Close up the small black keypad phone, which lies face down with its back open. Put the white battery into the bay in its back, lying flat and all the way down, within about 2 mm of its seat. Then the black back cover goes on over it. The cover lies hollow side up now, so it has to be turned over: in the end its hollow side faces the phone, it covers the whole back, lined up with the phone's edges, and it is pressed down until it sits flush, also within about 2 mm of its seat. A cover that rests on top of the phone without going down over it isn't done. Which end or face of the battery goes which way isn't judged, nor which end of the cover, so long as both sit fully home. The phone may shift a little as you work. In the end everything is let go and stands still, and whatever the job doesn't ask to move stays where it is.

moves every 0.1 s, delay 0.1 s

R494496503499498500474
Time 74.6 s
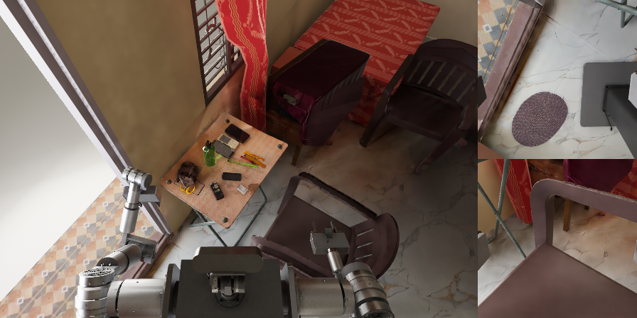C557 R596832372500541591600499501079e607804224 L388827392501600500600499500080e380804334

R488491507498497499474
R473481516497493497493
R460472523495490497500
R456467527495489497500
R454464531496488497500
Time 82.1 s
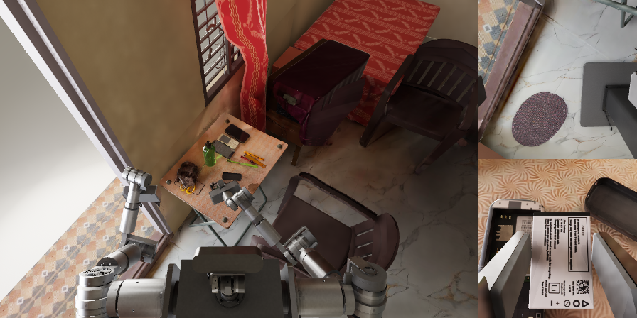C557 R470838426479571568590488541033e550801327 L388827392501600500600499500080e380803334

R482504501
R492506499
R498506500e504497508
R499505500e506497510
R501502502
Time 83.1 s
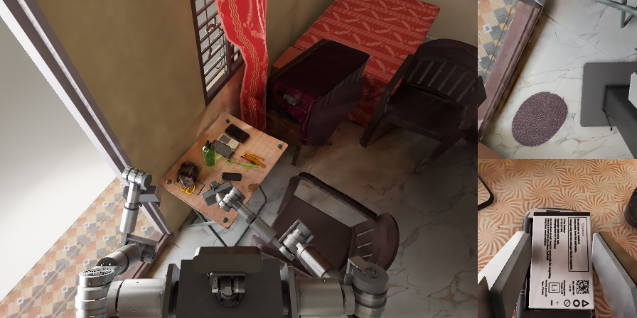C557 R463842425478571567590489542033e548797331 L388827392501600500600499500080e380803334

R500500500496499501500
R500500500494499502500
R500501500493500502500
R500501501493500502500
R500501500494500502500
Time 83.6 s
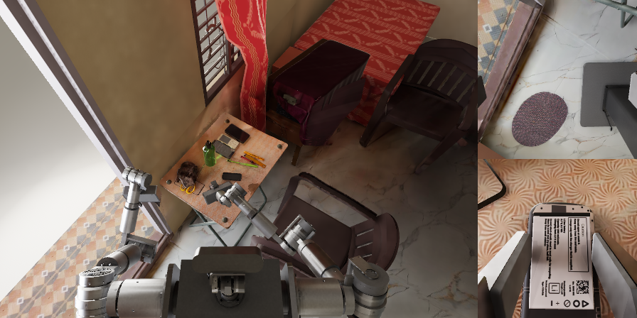C557 R464842425475577559590496544033e549795335 L388827392501600500600499500080e380803334

R500501500494500502500
R500501500495500502500e503493509
R500500500496500501500e503494509
R501500502
R500499501
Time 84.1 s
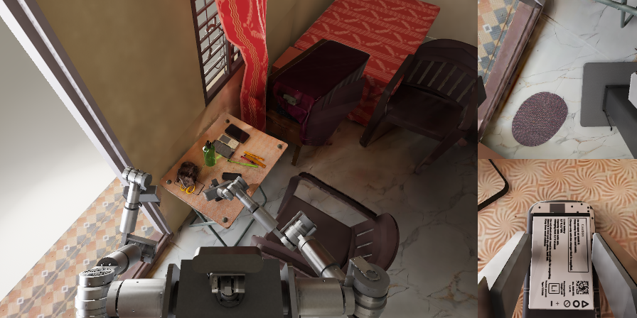C557 R464843425473581552590502543033e549792338 L388827392501600500600499500080e380803334

R500499500500500500510
R500500500500500500510
hold
hold
hold
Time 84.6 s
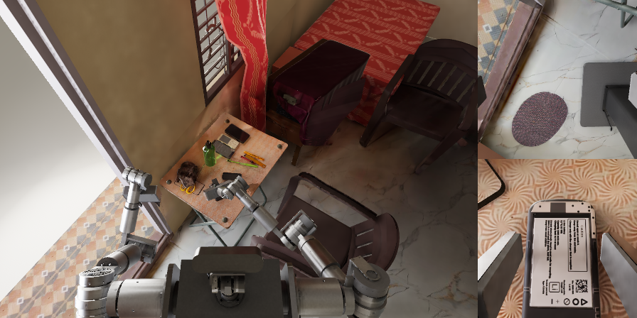C557 R464843425473581552590502543042e549791338 L388827392501600500600499500080e380803334

hold
R500498500500500500510
R500495500500500500510
R500484501
R500473500
R499473501
R499479502
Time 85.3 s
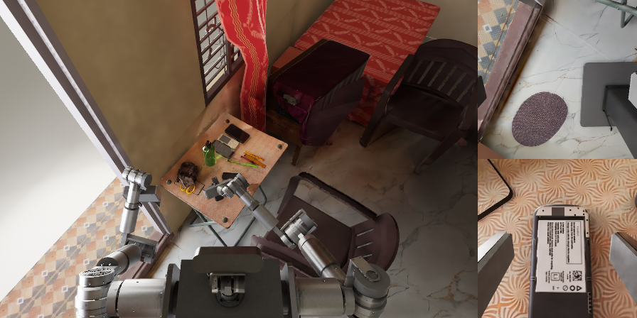C557 R464835424474582551590502543052e549790340 L388827392501600500600499500080e380803334

R500488501
R500496501
hold
hold
hold
R506499504499499500460
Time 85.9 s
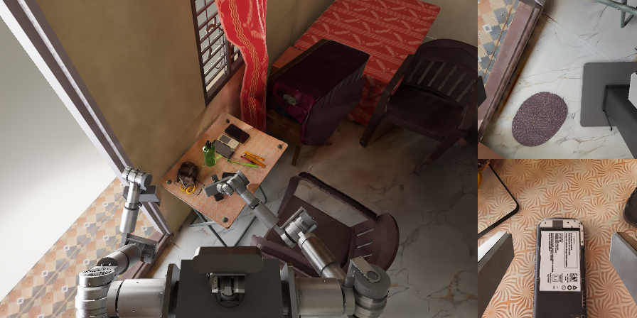C557 R464833424474582552590502543052e550788342 L388827392501600500600499500080e380803334

R512499508498499499460
R530498520496499497475
R542497529493497496495
R550496535492498495500
R551494535493498495500
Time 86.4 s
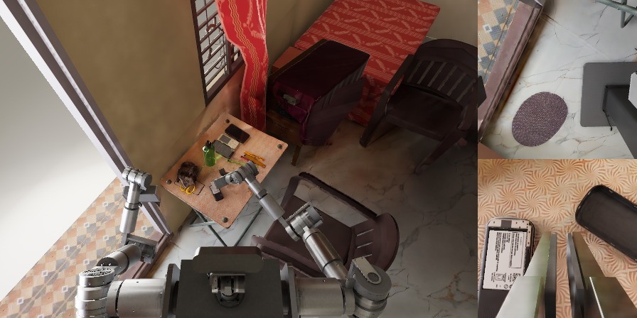C557 R480832434476588542588501548005e555783348 L388827392501600500600499500080e380803334

R543496530494499496500
R536499525495499497500
R520503514497499498500e498491504
R506505506e494500497
R497506498
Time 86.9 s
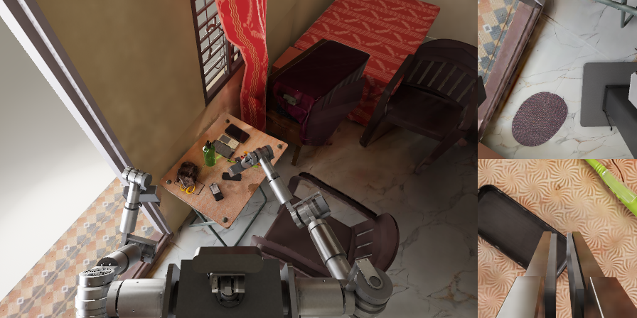C557 R495832445480592535587500550005e559775355 L388827392501600500600499500080e380803334

R499504499
R500502500
hold
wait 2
R500505499
R500511498
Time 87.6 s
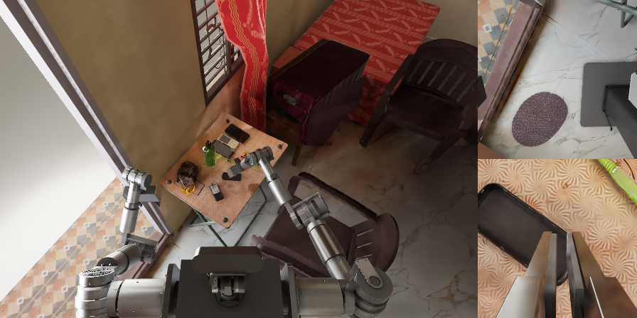C557 R494834445480592535587501550005e558776354 L388827392501600500600499500080e380803334

R500520497
R501527496
R501524496
R500517498
R500510499
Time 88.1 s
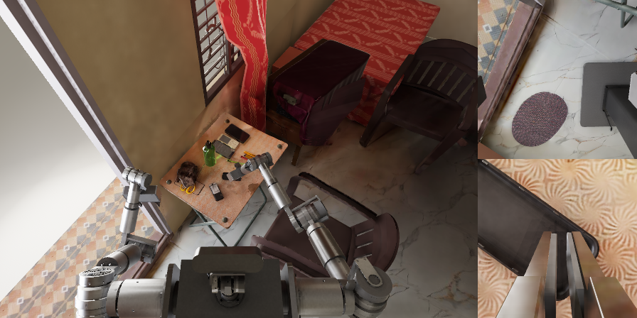C557 R495844444480592535587501550005e558779352 L388827392501600500600499500080e380803334

R500505499
R499502497
R497500495e496506494
R494500491e495509491
R490501486
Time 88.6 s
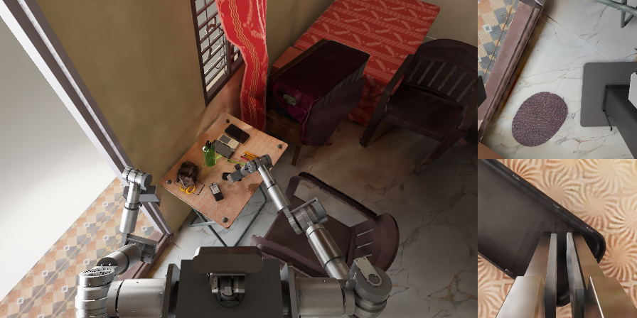C557 R494846442480592535587500550005e557781350 L388827392501600500600499500080e380803334

R491501486
R492501486
R494501489
R496501493
R498497497
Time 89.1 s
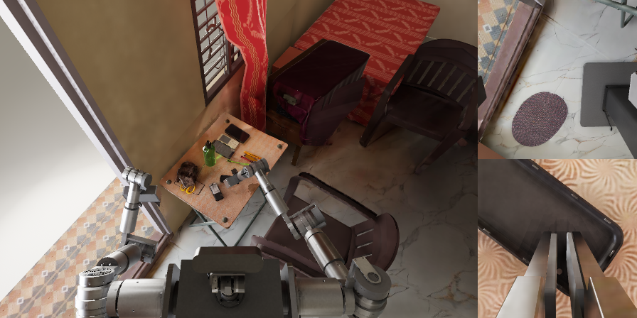C557 R490846436480592535587500550005e556785347 L388827392501600500600499500080e380803334

R500494500
R499486501500498500540
R498479501500496500540
R496478506501484501540
R494481509501473500521
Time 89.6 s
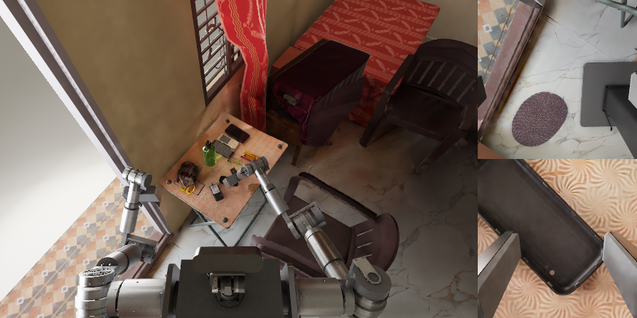C557 R488839435475592531579501562060e556782349 L388827392501600500600499500080e380803334

R497485512500474500506
R496486512500475500500
R498492508500486500500
R500498504500497500500
hold
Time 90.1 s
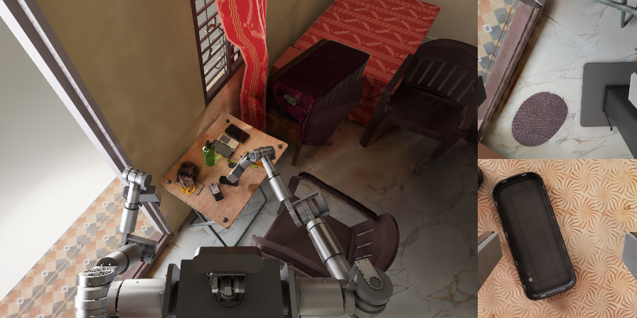C557 R487834440466592522553500585066e557772356 L388827392501600500600499500080e380803334

hold
hold
hold
R501504497501494502500
R502508494502489505500
R506519490502483508500
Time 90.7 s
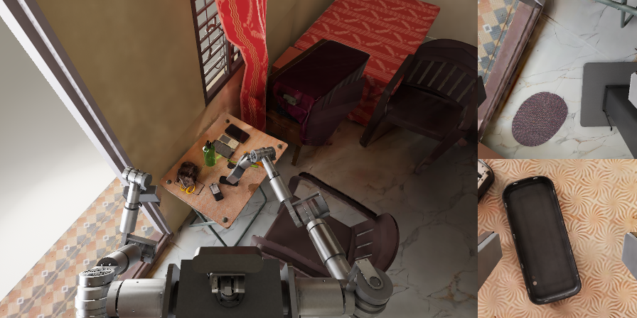C557 R487835438461590519545500589066e558774355 L388827392501600500600499500080e380803334

R509526486503476510500
R508525490501485506500
R506521496500496502500
R501512498
R500506499
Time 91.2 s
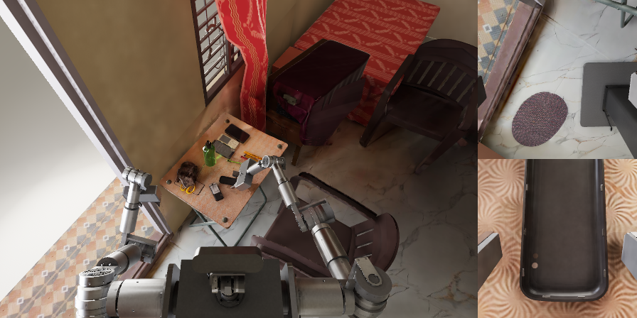C557 R489845434449585512522500597066e563780353 L388827392501600500600499500080e380803334

R500502500500500500476
R500500500500500500476
R500500500500500500494
hold
hold
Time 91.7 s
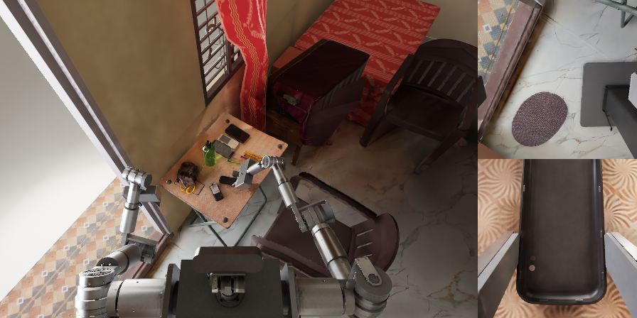C557 R489846434449585512523500597044e564781353 L388827392501600500600499500080e380804333

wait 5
R500493498 L505499500501499496486
R500486496 L510497501503497492486
R499475491493504505500 L523494502507493483500
R499467486487507510500 L534491503510490475500
R499470485483510515500 L538491502511488471500
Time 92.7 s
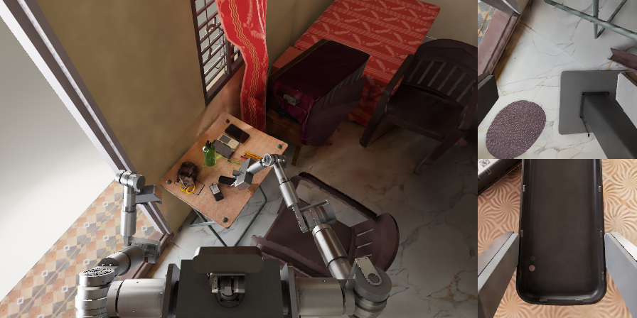C557 R488836430443582506527512596044e565782353 L396824393524596511596475508066e386807329

R498476484479513518500 L538491502511488471500e525517472
R500479482476514519500 L538490501510488471500e526518467
R499478482476513520500 L537490500510489471500
R500480482477513519500 L538491500511489470500
R499480482477514519500 L538491500511488470500
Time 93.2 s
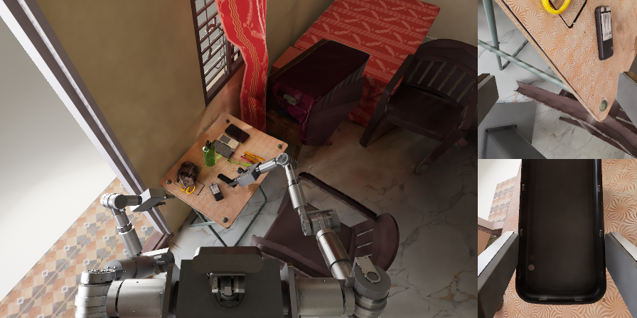C557 R487822420417556492535561571044e569788348 L417817395565564540565425514066e403815312

R499480482476514519500 L539491500509488471500e539511446
R499481481476513519500 L543491500509489470500e537507441
R499480481477513520500 L544492498509489471500
R498481480476513520500 L545492498509489471500
R498482480477513519500 L550492497506493478500e498506435
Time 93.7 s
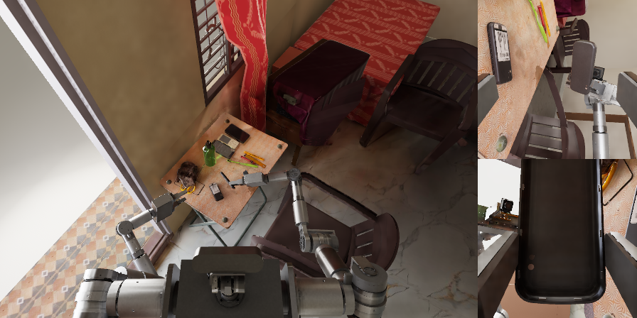C557 R486809411402519499518595526044e567801333 L439807399575510566511401502066e421818286

R498482480478513518500 L555496494502496487500e492504450
R498488485484509513500 L556492500501499494500
R498494490491505508500 L557492503
R499497495496502504500 L547491515e496503508
R499500498 L538497522e494504519
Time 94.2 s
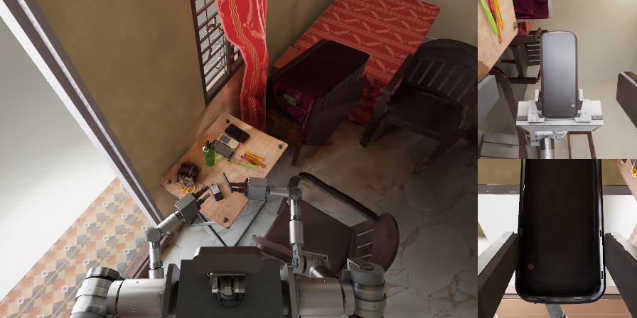C557 R486803405401500511500600500044e561810317 L466803402573500569499400501066e422819272

Re509503501 L526499517
Re511504501 L515498511
R501503499 L506499505e489504505
L502499502e486504502
L501502499
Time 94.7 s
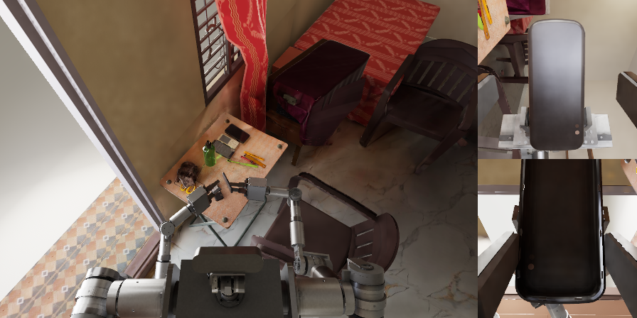C557 R486803405401499511499600500044e563811317 L473803408573499568499400500066e420820277

hold
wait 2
L503500503
L507500507500498500500
L512499511
L517498514499498500500e492502512
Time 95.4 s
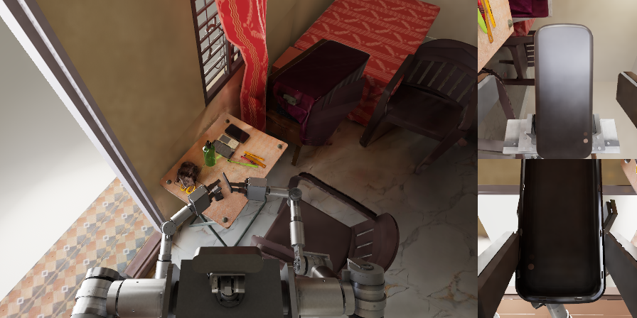C557 R486803405401499511499600500044e563811317 L476804410572501569500400501066e420820278

L514497513e483505514
L513500507
L507501505
L504499503e483504507
L501499501501500500476e482504505
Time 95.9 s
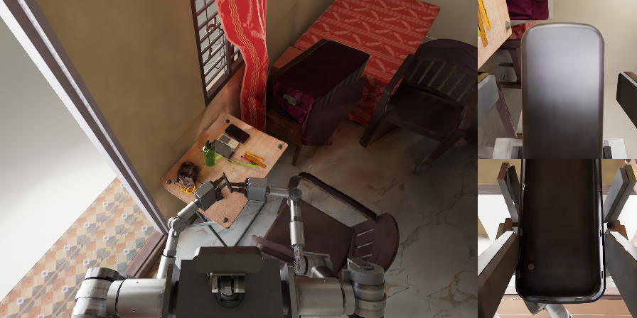C557 R486803405401499511499600500044e563811317 L481802415570500571499400502066e417821283

L500502499501501501477
L500501500500500500495
hold
hold
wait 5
R500500500500500500520
